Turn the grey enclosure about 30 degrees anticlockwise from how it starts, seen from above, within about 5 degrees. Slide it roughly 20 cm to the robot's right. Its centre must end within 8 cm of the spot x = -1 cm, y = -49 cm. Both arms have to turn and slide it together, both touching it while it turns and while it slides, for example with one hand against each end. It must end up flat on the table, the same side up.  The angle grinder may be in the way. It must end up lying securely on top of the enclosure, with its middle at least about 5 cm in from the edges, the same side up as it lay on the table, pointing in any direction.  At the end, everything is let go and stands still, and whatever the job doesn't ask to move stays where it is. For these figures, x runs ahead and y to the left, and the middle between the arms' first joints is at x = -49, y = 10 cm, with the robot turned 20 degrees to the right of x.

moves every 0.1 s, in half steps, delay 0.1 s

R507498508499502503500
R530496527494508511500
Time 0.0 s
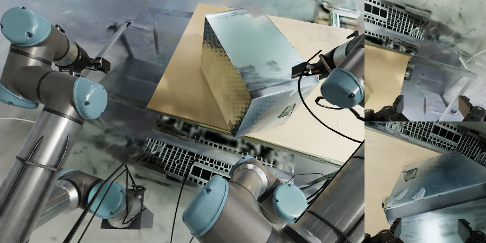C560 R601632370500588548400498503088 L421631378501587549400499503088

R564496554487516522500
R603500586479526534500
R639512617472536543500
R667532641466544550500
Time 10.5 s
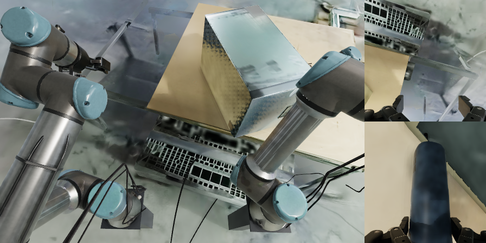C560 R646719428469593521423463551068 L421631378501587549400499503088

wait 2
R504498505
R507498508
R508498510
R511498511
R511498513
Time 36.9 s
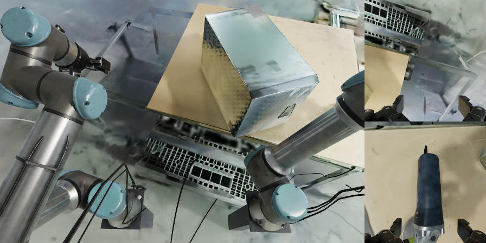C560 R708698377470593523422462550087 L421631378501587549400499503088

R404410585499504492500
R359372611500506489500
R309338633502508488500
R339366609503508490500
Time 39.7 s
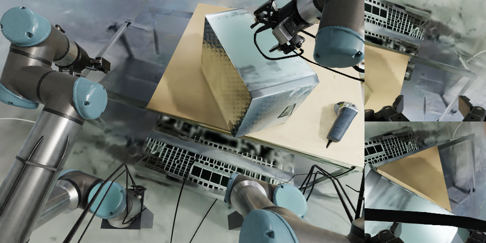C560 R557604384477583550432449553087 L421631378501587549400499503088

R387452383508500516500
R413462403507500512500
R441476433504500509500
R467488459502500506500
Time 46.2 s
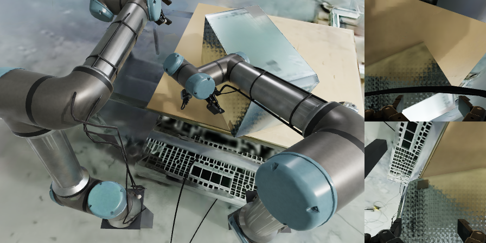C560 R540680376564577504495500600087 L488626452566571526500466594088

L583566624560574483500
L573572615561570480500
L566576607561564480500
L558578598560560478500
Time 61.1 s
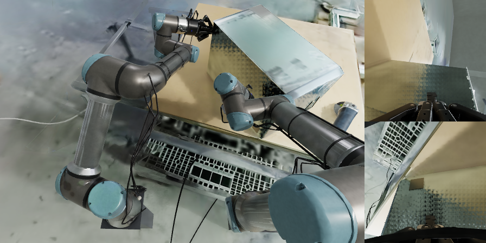C560 R581692376561577517473500596000 L543665480592532523529406516000

hold
R504500500 L505500496500502500500
R509500501501502497500 L510498494500506500500
R515500500501500497500 L512498493500504500500
R520500501 L512498493
R525500499500498500500 L512500493500498500500
R528500500500496500500 L514500492
R534498499500494500500 L517500489500494500500
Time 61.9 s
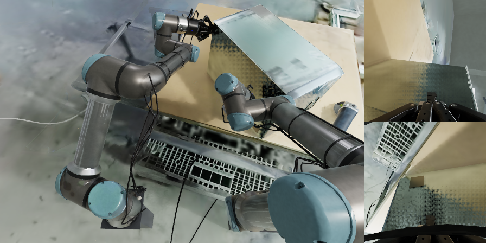C560 R583692376562576517473500596000 L543665480592532522529406516000

R537500501500492500500 L518496486500494500500
R544498502500492500500 L520494486500494500500
R544498502500492500500 L520494486499492498500
R546498501500492500500 L520494486499492498500
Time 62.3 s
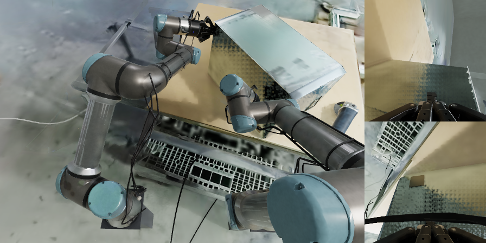C560 R586692376561577519470500596000 L544665479592532524529406517000

R546498503502492499500 L520494486501492497500
R546498503502492499500 L520494486502492499500
R546496503502492499500 L518494486502492499500
R546496503500492500500 L520492486500492500500
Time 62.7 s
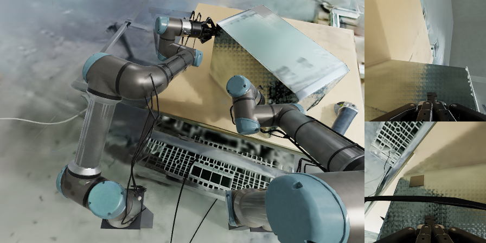C560 R592692376561577521467500594000 L546665477591532528527406518000

R546496503500492500500 L518492486500492500500
R545498504500492500500 L521492487500492500500
R545498506500492500500 L519494488500492500500
R500500500500500500500 L500500500500500500500
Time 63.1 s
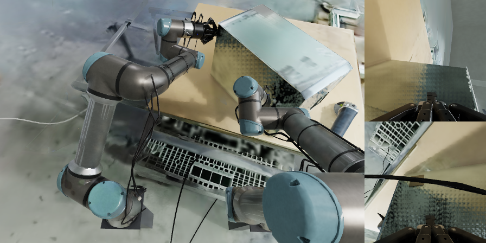C560 R596692377560577523463500593000 L548665476590532531527406519000

R500500500 L500500500500500500500
R484500498
R484500498
R487500499
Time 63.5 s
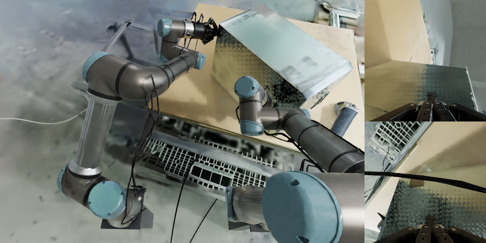C560 R596692377560577523463501593000 L548664476589532532527406519000

R491500499
hold
hold
hold
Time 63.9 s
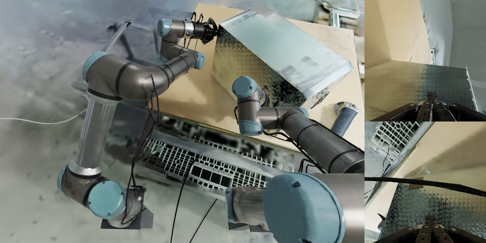C560 R595692377560577523464500593000 L548665476589532531527406519000

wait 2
R509500490 L500500500500502500500
R516500481500502500500 L502500499500506500500
R522500470500506500500 L502500499500508500500
R519500473 L499500498500508500500
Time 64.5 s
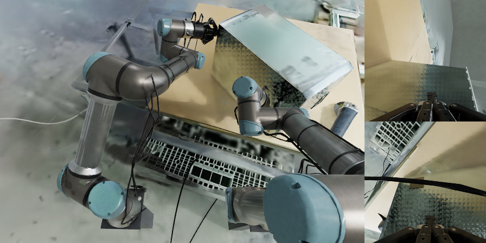C560 R595692376560577523464501593000 L548665476590532531527406519000

R522500470 L499500498500506500500
R526502468 L501500497
R527502470
R525502477 L503500497
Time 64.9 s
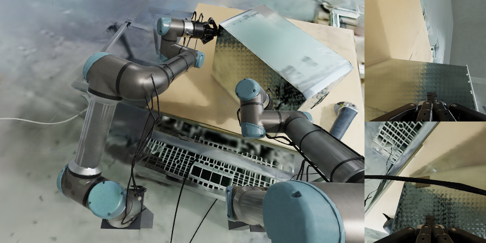C560 R598692372561577522466501594000 L548665476590532528528406518000

R525500486 L503500497
R522500491503498501500 L505500496
R520500496 L505500496
R521500498502496499500 L506500493500498500500
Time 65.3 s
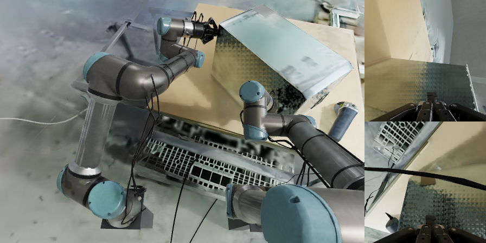C560 R601692370560577522466500594000 L548665476591532528528406518000

R522500500 L508500493500496500500
R529498502500496500500 L509500490500494500500
R531498503500494500500 L511496489500494500500
R534500504500494500500 L510494487502492499500
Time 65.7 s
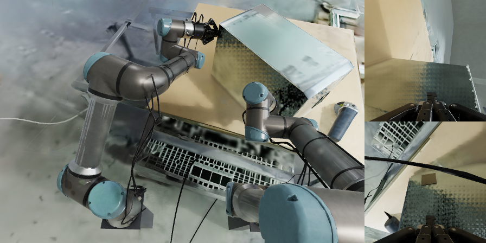C560 R603692370560577523464500593000 L548665476590532529528406518000

R536500503500494500500 L512494487500492500500
R536498505500494500500 L512494487500492500500
R536498505500494500500 L512494487500492500500
R536498505500492500500 L514494486500492500500
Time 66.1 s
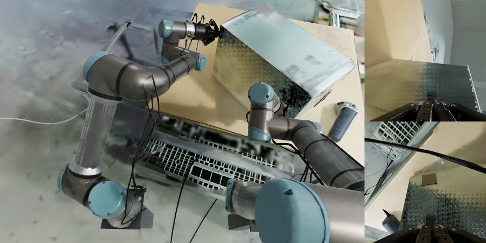C560 R607692371559577524461500592000 L549665475589532532527406519000

R536498505502492499500 L514494486501492497500
R500500500500500500500 L500500500500500500500
L500500500500500500500
R484500498
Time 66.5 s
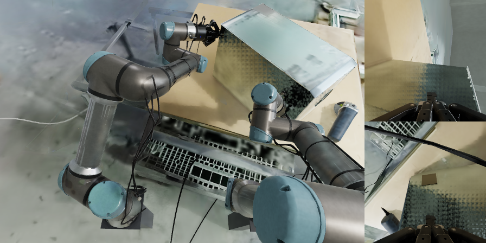C560 R609692371559577525460500592000 L550665474588532535526406520000

R483500496
R486500497
R490500497
R496498500
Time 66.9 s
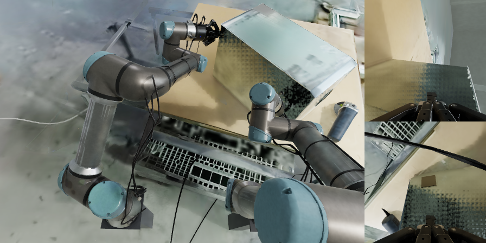C560 R607692371559577525461500592000 L550665474588532534527406520000

hold
hold
hold
hold
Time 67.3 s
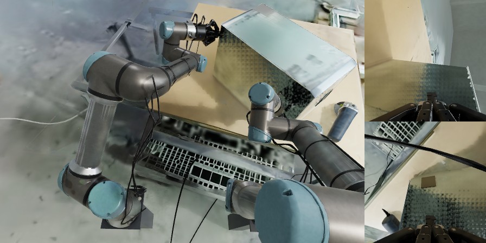C560 R607692371559577525461500592000 L549665475588532534527406520000

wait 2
R504502500 L505500496500502500500
R509502501 L510500494499504498500
R513500501502498499500 L510498494
R518502502 L512498493499502498500
R520502503500496500500 L512496493500498500500
R525502503 L512496493
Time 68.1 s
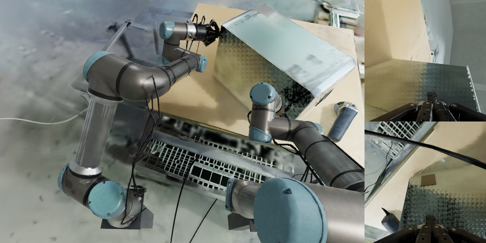C560 R608692371559577525460500592000 L550665474589532534526406520000

R530502505500494500500 L513496490500494500500
R535500506500494500500 L515494488
R500500500500500500500 L500500500500500500500
L500500500500500500500
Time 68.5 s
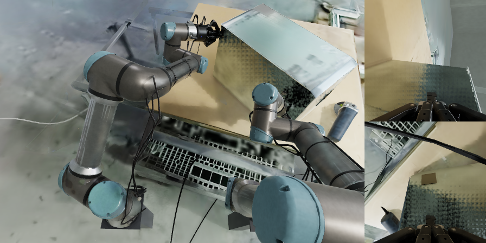C560 R610692371559577526459500591000 L550666474588532536526406521000

R483500496
R474500493
R476500494
R483500496
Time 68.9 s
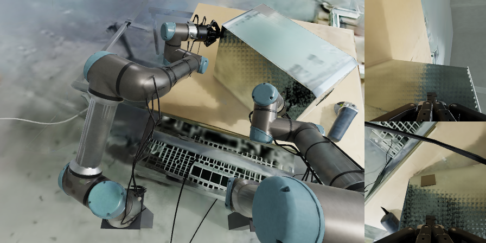C560 R609692371559577526459500591000 L551665474588532536526406521000

R490500497
R496502500
R497502499
hold
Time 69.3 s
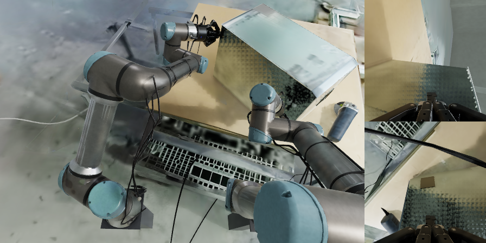C560 R607692371559577526459500591000 L550666474588532536526406521000

hold
R506500504 L506500498500502500500
R514500508 L509498494502504499500
R520500507 L510498494
R524500508 L510498494
R527500509500496500500 L512498493500500500500
R529500508 L512496491500496500500
R533500508500494500500 L513496490
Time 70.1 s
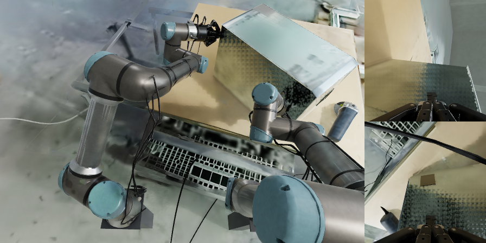C560 R610692372559577526459500591000 L551665474588532535526406520000

R535500508500492500500 L515494488499494498500
R540498510500492500500 L516490487499492498500
R540498510500492500500 L516490487499492498500
R543498511500492500500 L516490487500492500500
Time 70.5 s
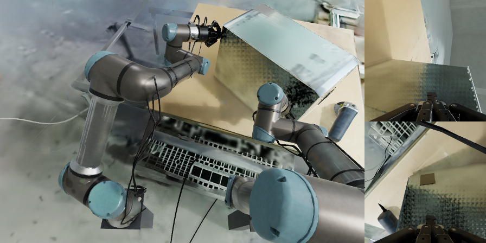C560 R614692373558577528456500590000 L552666474587532537526406521000

R543498511500492500500 L516490487502492499500
R500500500500500500500 L500500500500500500500
L500500500500500500500
R483500496
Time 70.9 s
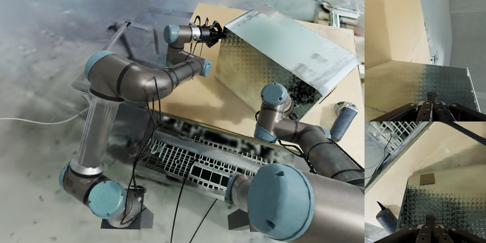C560 R616692373557577529455500589000 L553665473586532540525406522000

R483500494 L496500501
R485500495
R492498497
R496500500
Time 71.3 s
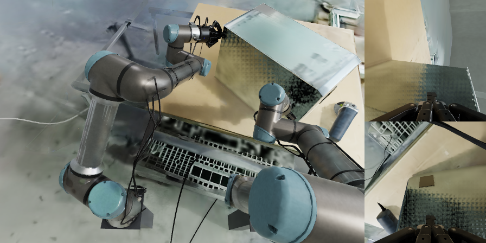C560 R614692373557577528455500590000 L552665473586532540525406522000

hold
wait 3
R503500503500502500500 L502500499500504500500
R506500504 L503500497502508499500
R509498507 L503500497502508499500
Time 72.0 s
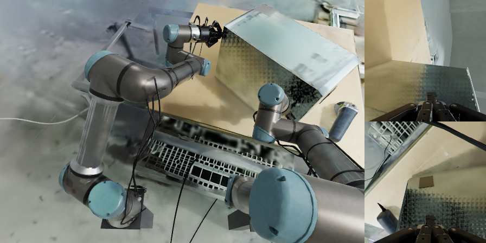C560 R613692373557577528456500590000 L552665473586532540525406522000

R511498506 L503500497502506499500
R513498506 L503502497
R517498504 L502502495
R519500503 L503502492500498500500
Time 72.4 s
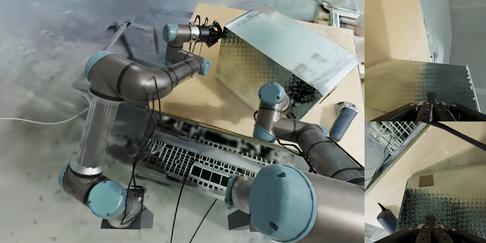C560 R614692373558577528456500590000 L553665473587532537526405520000

R522500502500498500500 L506500489
R526500501500496500500 L508502486500494500500
R530500499500494500500 L510496483500494500500
R534500499500492500500 L512494480500492500500
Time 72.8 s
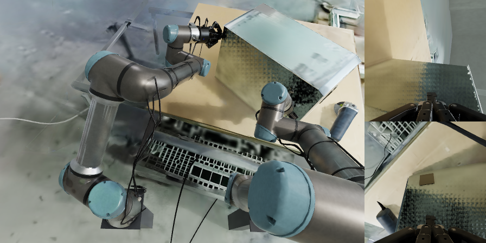C560 R617692374557577528455500590000 L553666472587532538525406521000

R536498499502492499500 L513494478500492500500
R537498501502492499500 L513496478500492500500
R537498501502492499500 L515496477499492498500
R529498502 L512496480
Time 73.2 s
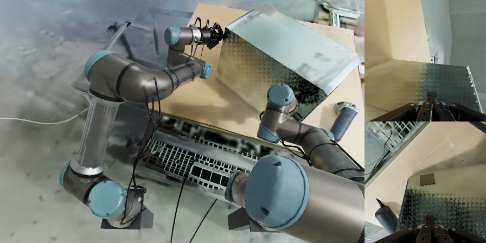C560 R620692374556577530453500588000 L553666471585532541525406521000

R500500500500500500500 L500500500500500500500
L500500500500500500500
R487500499
R487500499
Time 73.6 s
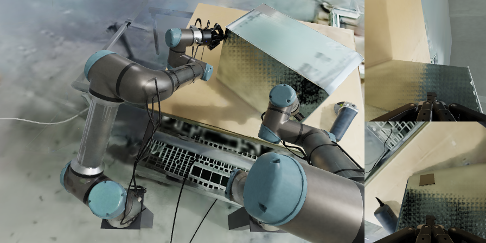C560 R622692374556577531452500588000 L554666470584532543524406522000

R489500500
R494498500
R496498501
hold
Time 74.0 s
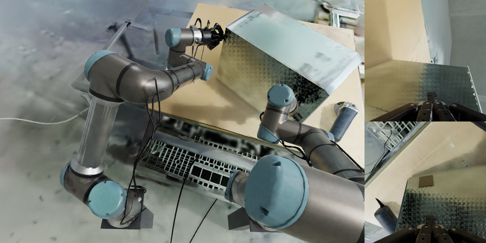C560 R620692374556577530452500588000 L554666470585532543524406522000

hold
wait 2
R503500501 L501500497500502500500
R505500502 L503500497500506500500
R506500504 L505500496
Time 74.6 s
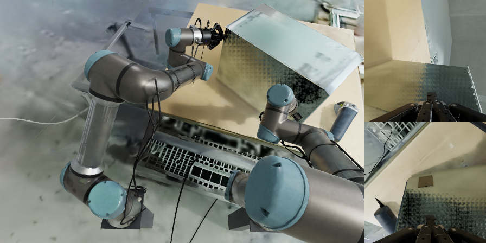C560 R620692374556577530452500588000 L554666470585532543524406522000

R506500504 L505500496
R508502503 L504500494
R510502503 L504500494500500500500
R513502501 L505500491
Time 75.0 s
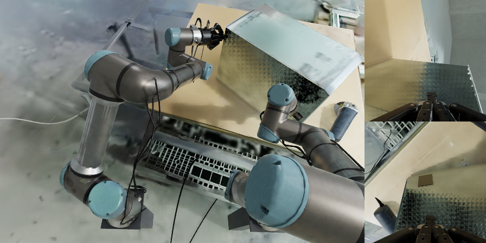C560 R620692374556577531452500588000 L554666470585532541525406521000

R515502500 L506500489499498498500
R517500500500498500500 L508498486
R520500501502496499500 L509496486499496498500
R522500500 L510494483
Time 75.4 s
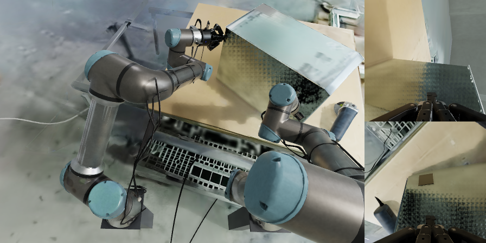C560 R622692374556577531452500588000 L554667469585532542524406522000

R523502499500494500500 L512494482500496500500
R523500499 L512494482
R523500499 L512494482500496500500
R519500499 L511496485
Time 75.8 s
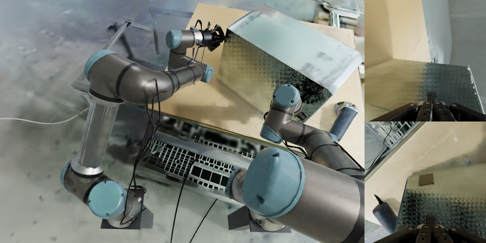C560 R624692374556577532450500587000 L554667468584532543524406523000

R517500500500496500500 L511496485
R515500500 L511496485500498500500
R515500500 L510496487
R515502500 L510496487500498500500
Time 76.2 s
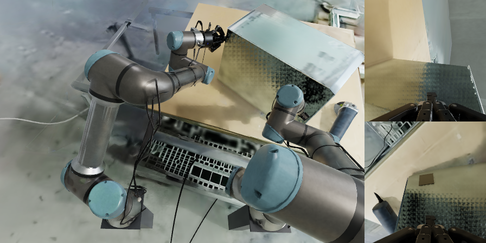C560 R626692374555577533449500586000 L555667467584532545524406523000

R515502500502496499500 L510496487
R513502499 L510496487500498500500
R513502499 L510494487
R511502500 L510494487
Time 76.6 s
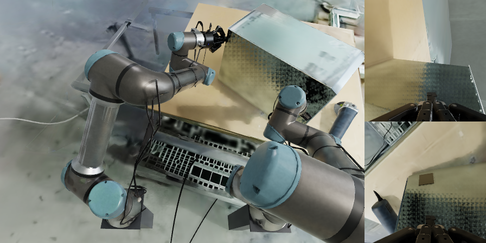C560 R628692375555577534447500585000 L555667467583532546524406523000

R511502500 L510494487502498499500
R511502500 L510494487
R511502500500498500500 L508494488
R509502501 L508496488
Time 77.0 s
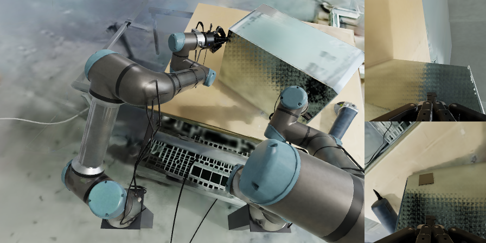C560 R629691375555576535447499585000 L556666466582532547523406523000

R508502499 L509496490
R506502500 L509496490499500498500
R508502499 L509496490
R508502499498498501500 L508496488
